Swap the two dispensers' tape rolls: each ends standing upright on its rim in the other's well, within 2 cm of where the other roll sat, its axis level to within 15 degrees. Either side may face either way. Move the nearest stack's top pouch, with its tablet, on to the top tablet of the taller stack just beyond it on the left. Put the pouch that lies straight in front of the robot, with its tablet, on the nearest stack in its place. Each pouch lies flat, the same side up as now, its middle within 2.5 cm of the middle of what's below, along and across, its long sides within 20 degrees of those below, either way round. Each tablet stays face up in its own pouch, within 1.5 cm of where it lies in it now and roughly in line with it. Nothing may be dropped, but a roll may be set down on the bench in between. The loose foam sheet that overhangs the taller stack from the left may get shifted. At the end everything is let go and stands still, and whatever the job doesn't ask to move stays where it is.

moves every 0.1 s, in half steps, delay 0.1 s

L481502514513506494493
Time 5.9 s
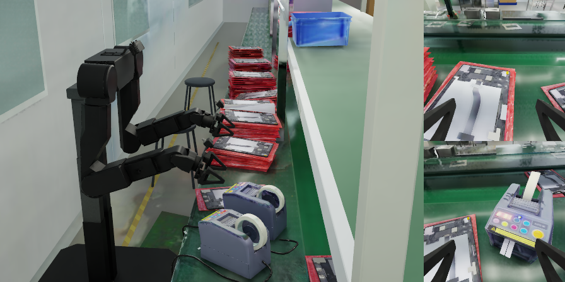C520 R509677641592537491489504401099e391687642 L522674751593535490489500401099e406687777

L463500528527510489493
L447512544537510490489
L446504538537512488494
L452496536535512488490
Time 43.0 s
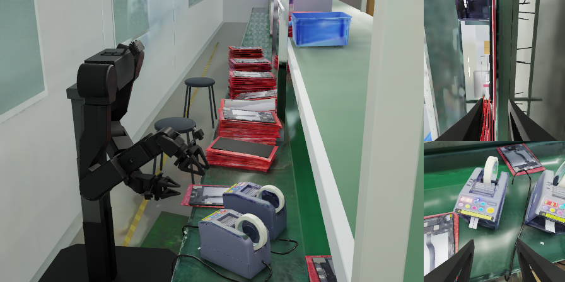C520 R492668627577560477471500404052e392685635 L465718694594501465499600500031e391685775

R507508505 L484516484
R507510505 L484516484
R505510506 L484516484
R507510505 L484516486
R507508505 L484516484
R507508505 L487512487
R507510505 L489512489
R505510506 L489512489
R505510506 L489512489
R507508505 L489512489
R507508505 L489512489
R507510505 L489512489
R505510506 L489512489
R505510506 L489512489
R507508505 L489512489
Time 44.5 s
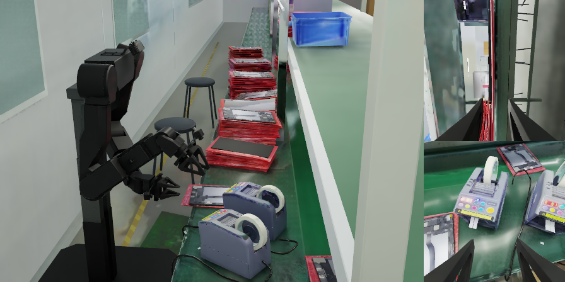C520 R492668627577560477471500404052e392685635 L464718693593502465498600500031e391685774

R507508505 L491508491
R507508505 L493504495
R505510506 L496504498
R505510506 L496502498
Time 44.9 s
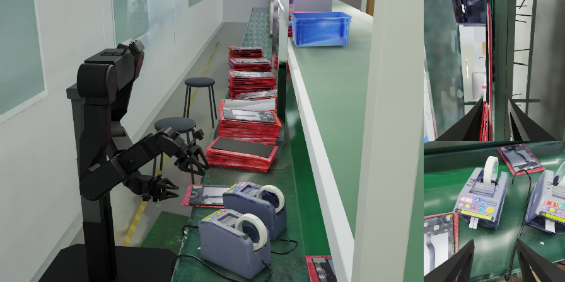C520 R492668627577560477471500404052e392685635 L464719692593503464497600500031e391686774

R504508504 L496502498
R504506504 L496502498
R504506504
R504508504
R504508504
R504508504 L496502498
R504506504
R502506504
R502504502
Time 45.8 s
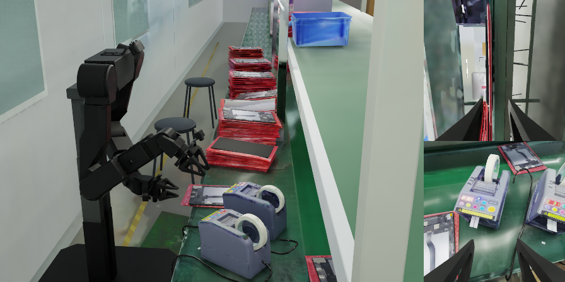C520 R493668628576560477471500404052e392685635 L464719692593503464497600500031e391686774

R502504502
R502504502
R502504502
R502504502 L519494506
L537486510500502498500
L553478506
L564474499499500492500
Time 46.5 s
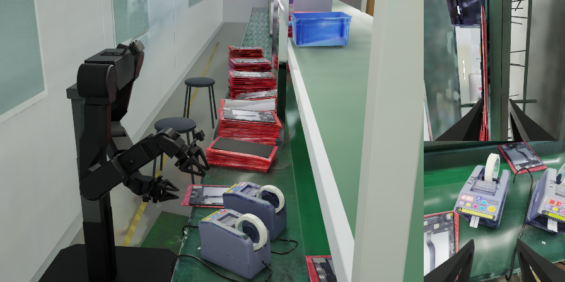C520 R493669628576561477471500404052e392685635 L466720691593506462494600501031e393686773

L560480495499498492500
L550488496
L540494496
L526496497
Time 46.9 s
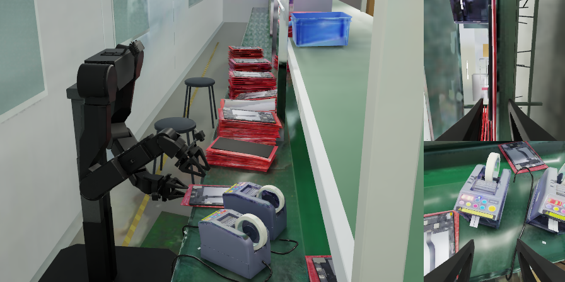C520 R493669628576561477471500404052e392685635 L474717690593502462497600500031e399687772

L524498501
L524498501
L530496501
L528494499
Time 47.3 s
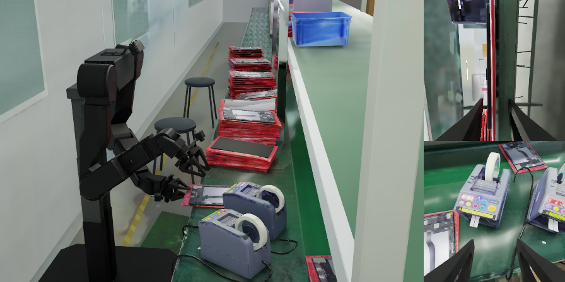C520 R493669628576561477471500404052e392685635 L477718689593503462497600500031e401687771

L526496499
L526496499
L522496502
L517496504
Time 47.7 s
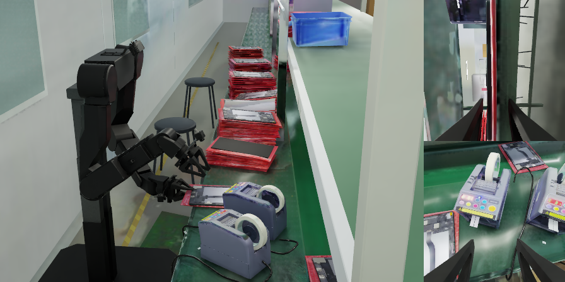C520 R493669628576561477471500404052e392685635 L480717688593503463497600500031e403688770

L513496507
L511498507500498500469
L511496507500498500469
L511496507502498500483
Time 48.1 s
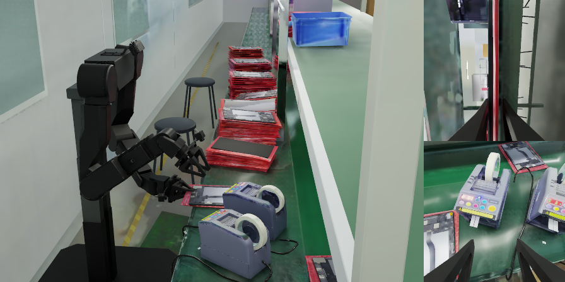C520 R493669628576561477471500404052e392685635 L480717687593502463498600499009e403688769

L509504507502498500491
L509504507502498500492
L509504507502500500492
L509504507
L509504507
L509504507
L509504509
L509504507
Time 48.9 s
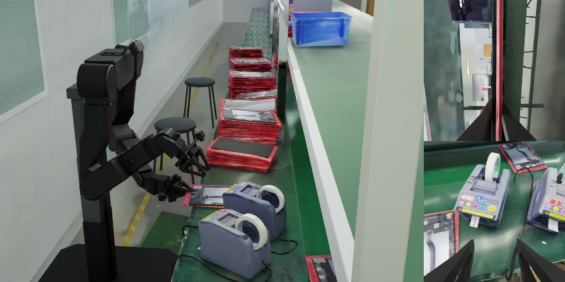C520 R493669628576561477471500404052e392685635 L480716687593502462498600500008e403688769

L507504505
L507504505
L505504506
L505504506
L505504506
L505504506
L507504505
L505502506
L505502506
L504502504
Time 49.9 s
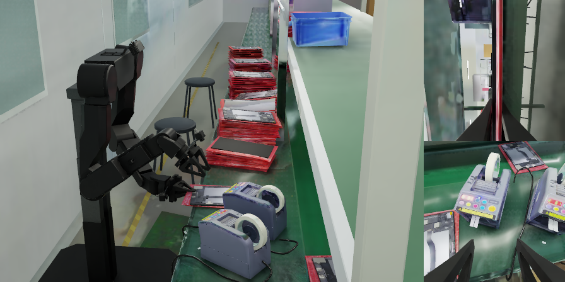C520 R493669628576561477471500404052e392685635 L481716687593502462498600500008e404688770

L502502504
L502502504
L502502504
L502502504
L504502504
L502502504
L502502504
L502502504
L502502504
L502486504
L502472504
L500436504500500496492
L496406504497502492492
L492382501493502491492
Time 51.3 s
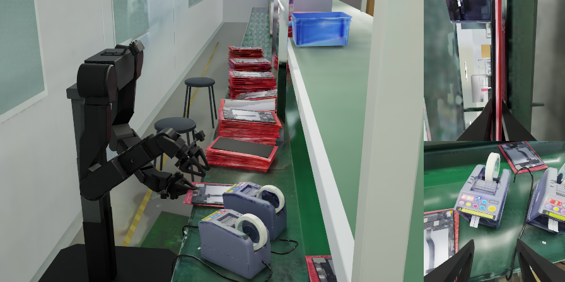C520 R493669628576561477471500404052e392685635 L482711689592507463495600505008e402687772

L489370495490502487492
L493354493486504485492
L495348492486504483492
L500364522486504485492
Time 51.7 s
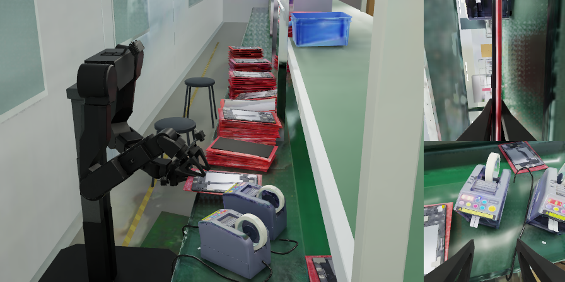C520 R493669628576561477471500404052e392685635 L483695689592505462497600505008e401686777

L508386553490504487492
L512426575493502491492
L519450580493500491492
L514464567495502492492
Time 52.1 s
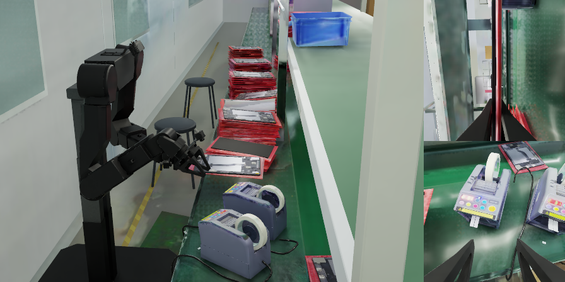C520 R493669628576561477471500404052e392685635 L487686702592503460499600503008e402683788

L511468565495502492492
L514466567493502493492
L513466565495500492492
L514468567497500492492
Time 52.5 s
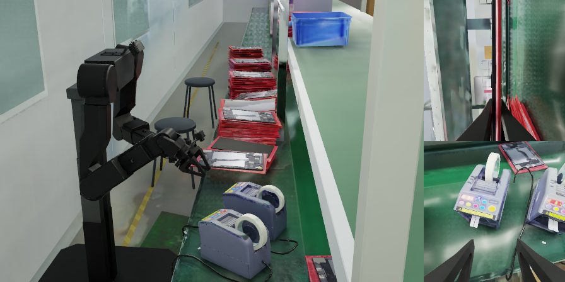C520 R493669628576561477471500404052e392685635 L491687715592503460498600503008e403679798

L511468565495502492492
L511468563497502492492
L513472563497502492492
L513472563495504492492
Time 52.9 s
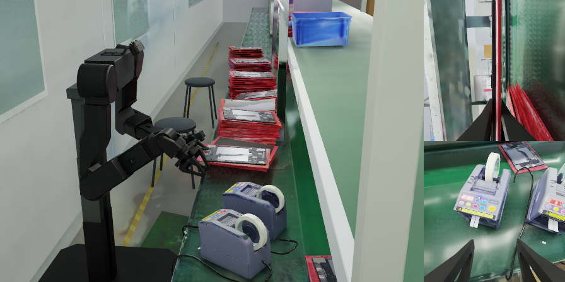C520 R493669628576561477471500404052e392685635 L495686728591503459498600502008e403673808

L513480563497502494492
L514488567e491468541
L513488565500502496492
L513486563
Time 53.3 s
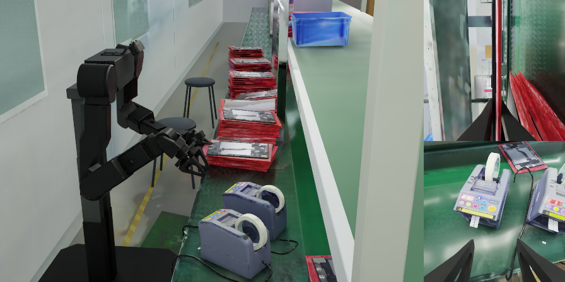C520 R493669628576561477471500404052e392685635 L499686741591502459498600501008e404667816

L515486565502502496492
L515486565
L515486563502504496492
L515490565
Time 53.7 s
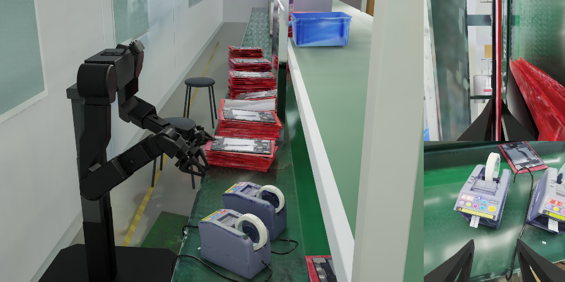C520 R493669628576561477471500404052e392685635 L503686755591503458497600501008e404661823

L515490565
L515490561
L506490536
L503488526
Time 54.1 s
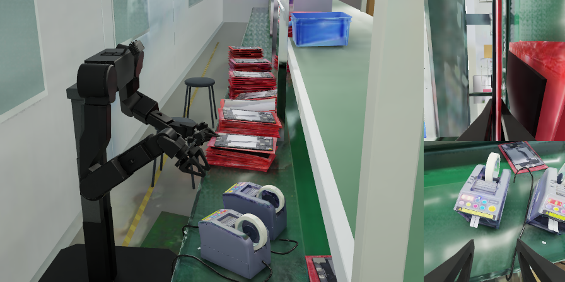C520 R493669628576561477471500404052e392685635 L507687768591504458497600502008e405656828

L500486520
L505486526502502496492
L505486524
L502484514
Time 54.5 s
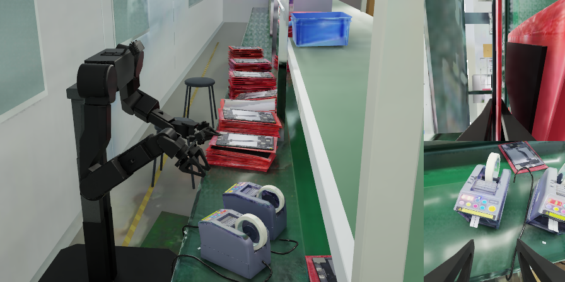C520 R493669628576561477471500404052e392685635 L508688773591505458496600502008e406654829

L499484510499504494493
L499484508500504496493
L499484510
L501482508
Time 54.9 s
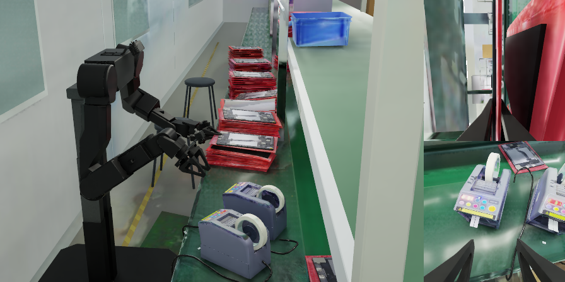C520 R493669628576561477471500404052e392685635 L509688776590505457495600503008e406652830

L498482504499502494493
L498484500499502494493
L496482496499504494493
L495482492499504494493
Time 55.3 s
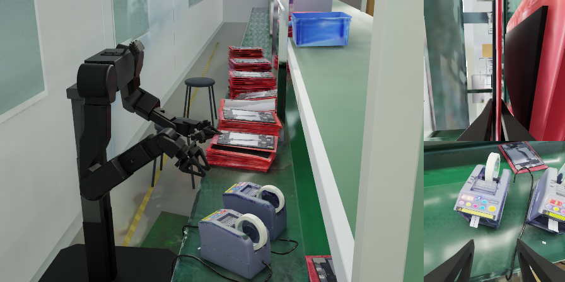C520 R493669628576561477471500404052e392685635 L510688778590505457495600503008e406652831

L495480492499502494493
L495482492
L495482491499504494493
L495482491497504494493
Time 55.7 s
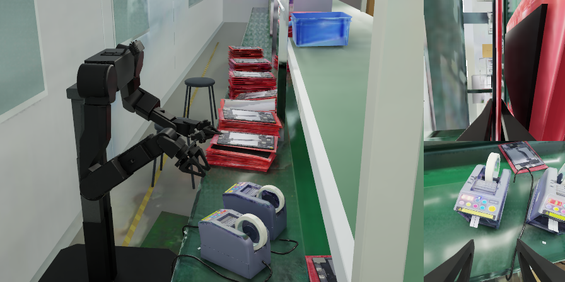C520 R493669628576561477471500404052e392685635 L510688778590505457496600503008e406652831

L495482491497502494493
L495482491
L495482489499504494493
L495482489499504494493
L495482491
L495482491
L495502491500502504493
L495522491503502512493
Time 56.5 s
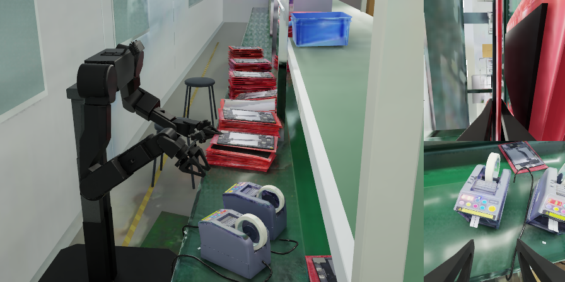C520 R493669628576561477471500404052e392685635 L510689778590507458494600503008e406652831

L495522489501504510493
L496514486
L499508488
L497504488
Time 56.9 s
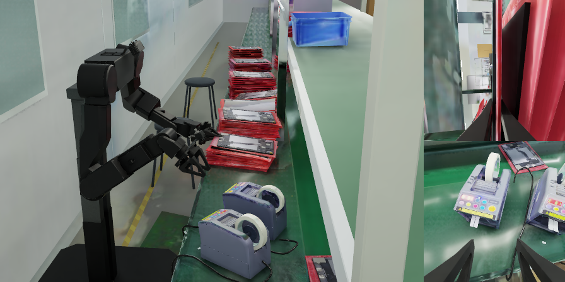C520 R493669628576561477471500404052e394685635 L510692778590510457491599504008e407651831

R528494495500506504500 L497500488503502508517
R557486488503512506500 L497498488504502516517
R574478492504510502500 L495494489502504518514
R570486496504510504500 L490498487501506510500
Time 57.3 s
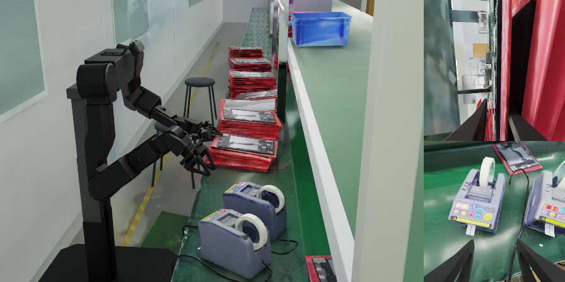C520 R501665625573562472465499406052e404685635 L510691778589518458482598504022e408649833

R568494494505512508500 L490500485
R566496497505510506500 L490504487
R570486498504510504500 L477506495
R568494496505512508500 L462508502
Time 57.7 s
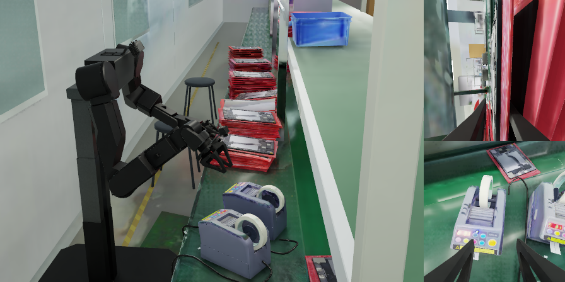C520 R515663622567566466455500411052e423682637 L509691779589518458483598505023e407647834

R568494498505510508500 L455512507
R568496496505510506500e574478530 L449512508
R562502495505510506500e564480531 L449510508
R556508496507510507500 L449510508
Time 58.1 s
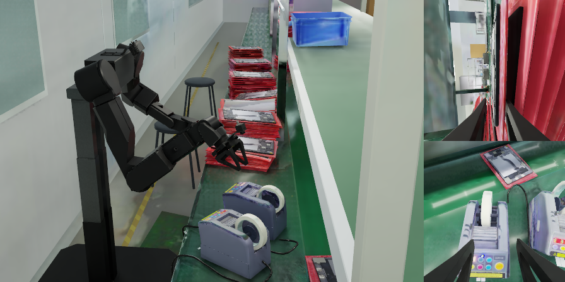C520 R526661621563568463450500413052e434679639 L503691782589518457483598505023e404644836

R539504490503508506500 L460508502
R527512489502506504500 L462506500
R519518492 L468494500
R515520494 L468494500
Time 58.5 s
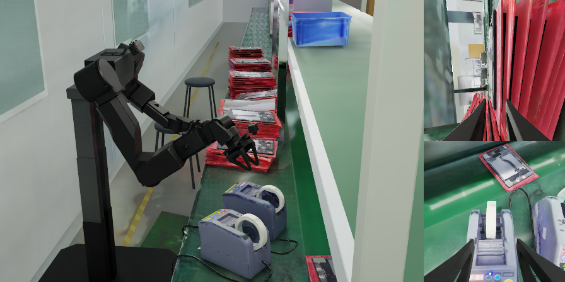C520 R533662619560570461447498415052e441676641 L498692784588519458481598506023e401641838

R513512494 L472496497
R511508495 L473496497
R511508495 L475494495
R511510495504502500500 L475496497
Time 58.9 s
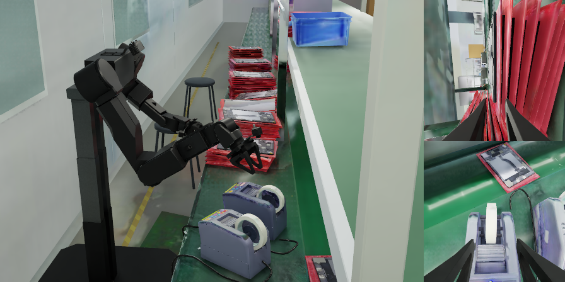C520 R535663618560570460447498416052e442675641 L494691786588519457481598506023e399638839

R511510495 L477496495
R510508497 L479498494
R504506500 L485498490
L489498489
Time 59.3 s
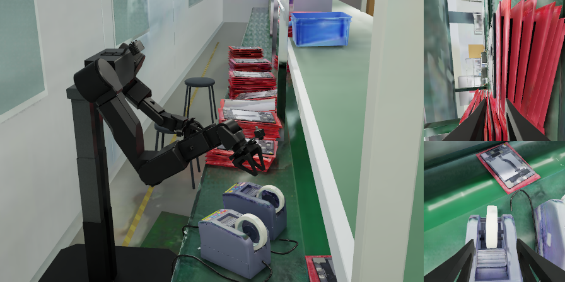C520 R537664617559570460446498416052e443675641 L492691787588520457481598506023e398636840

L491496489
L491496489
L491498489
L489500489
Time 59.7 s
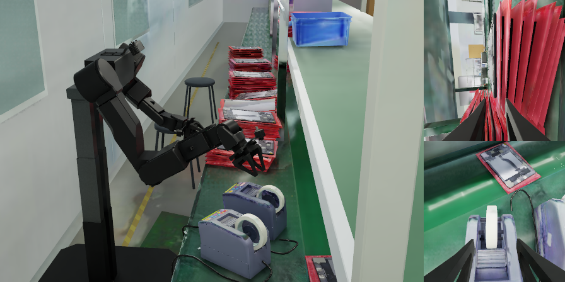C520 R537665617559570460446499416052e443675641 L492691787588519457481598506023e398636840

L489500489
L489500489
L489500489
L489500489
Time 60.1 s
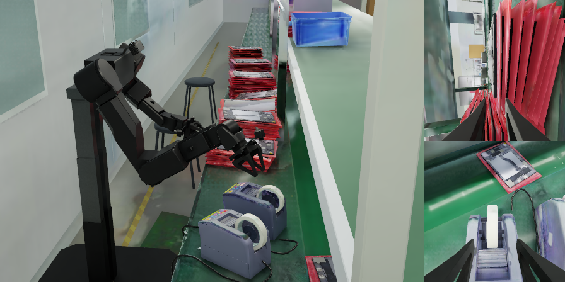C520 R537665617560570461446499416052e443675641 L492691787588519457481598506023e398636840

L493500491
L495500492
L498500496
L498500496
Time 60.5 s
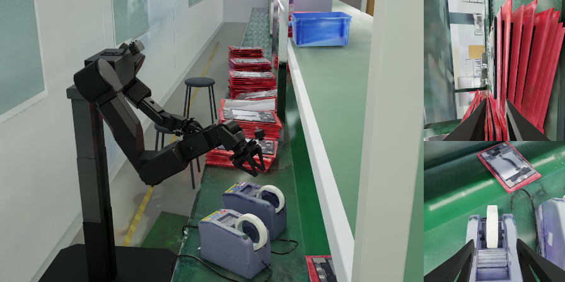C520 R537665617560570461446499416052e443675641 L491690786588519456481598505023e398636840

L498500496
L498500496
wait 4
R517522494500500500494
R531540490500500500494
R529548491
R525538489
R523526487
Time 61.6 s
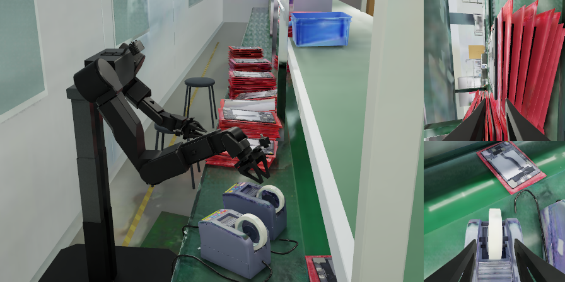C520 R543673615560570461446500416046e444674641 L491690786588519456481598505023e398636840

R519520488
R513516488
R511512489
R511508487
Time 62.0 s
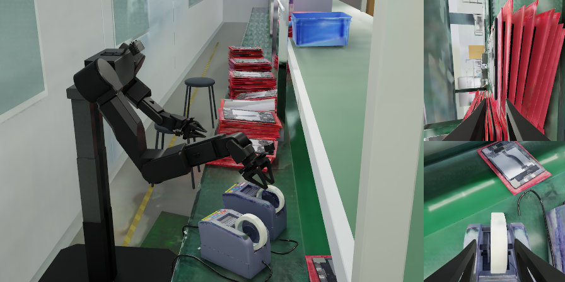C520 R545676614560570462446500416046e446673641 L491690786588519456481598505023e398636840

R507506487
R507506487500500502495
R509506487500500502495e504492479
R508504485e504492479
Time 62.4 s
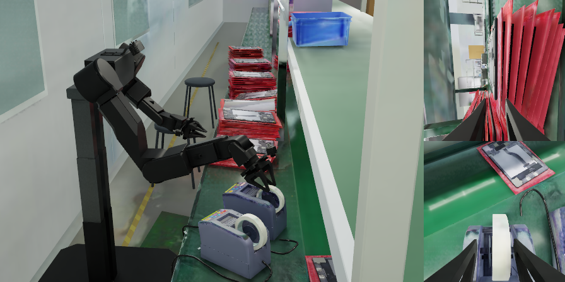C520 R547678614560572464446503416042e446673641 L491690786588519456481598505023e398636840

R504498483494500501500
R500496486494500501500
R501494490494500501494
R501492490494500501494
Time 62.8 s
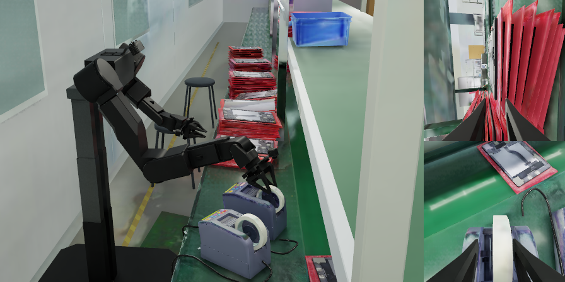C520 R547679614559572463446502416040e447672640 L491690786588519456481598505023e398636840

R501492490496500500488
R501492490496500498488
R501492490494500499488
R499494490496500500488
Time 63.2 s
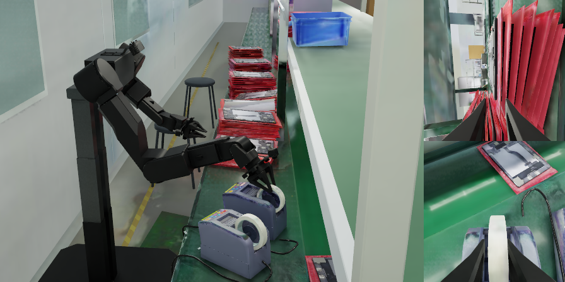C520 R547679613560571463446502416022e447672640 L491690786588519456481598505023e398636840

R499494490496500500488
R501494490496500500488
R499494490496500500494
R499494490496500500494
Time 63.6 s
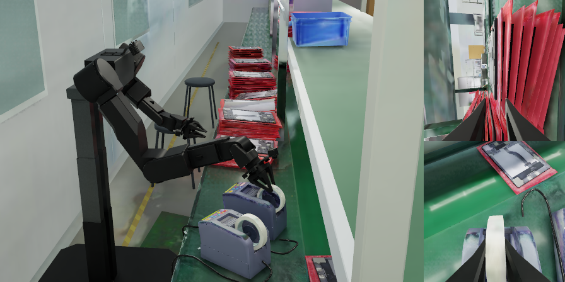C520 R547679613560571463446502416021e447672640 L491690786588519456481598505023e398636840

R499494490496500500494
R501492490496500500504
R501492490
R501492490
R501492492
R501492492
R501494494
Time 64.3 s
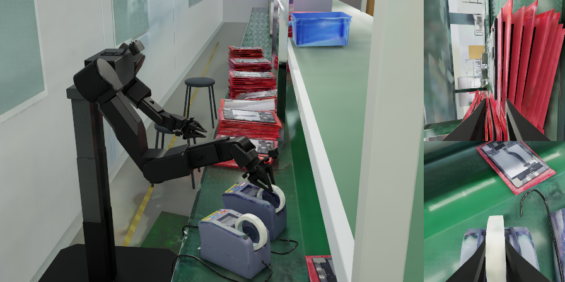C520 R547678612560571462446501416021e447672639 L491690786588519456481598505023e398636840

hold
hold
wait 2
R500458500
R500418500
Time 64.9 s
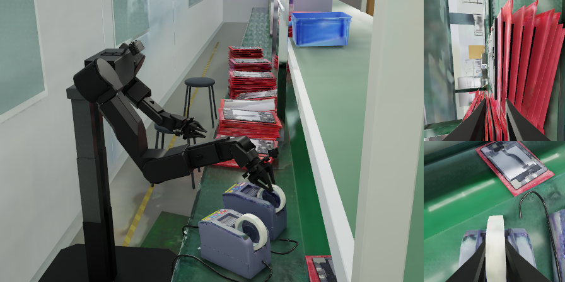C520 R547678613557573463446500416021e448671639 L491690786588519456481598505023e398636840

R505384508495498492500
R506368517495494489500
R497406545497488492500
R493440559499484494500
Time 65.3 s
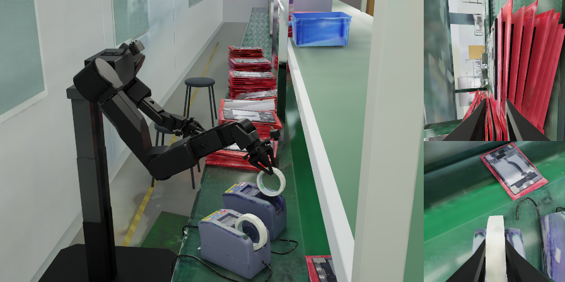C520 R547659616559572464449499414021e452667637 L491690786588519456481598505023e398636840

R487462566500482496500
R488478576501482494500
R488490590503480494500
R485506598504478500500
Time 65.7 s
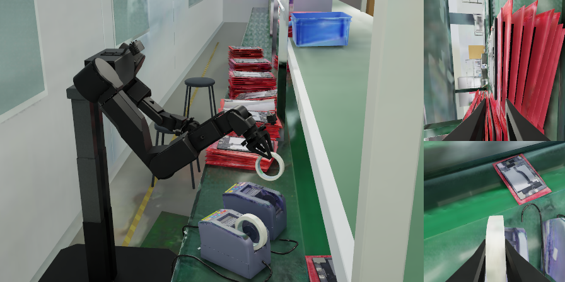C520 R546653627565570470459499409021e453667639 L491690786588519456481598505023e398636840

R482508593502478500500
R484500590502478498500
R482500591504478498500
R484510590504478498500
